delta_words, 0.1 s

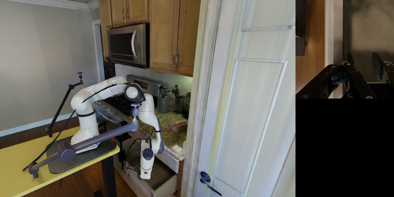R -22 943 871, -7 92 38, 76 -20 62, 37. Camera 725, 0 34 94, 100 0 0

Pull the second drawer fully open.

R left 19 up 6 away 2 tipaway 0 close 1
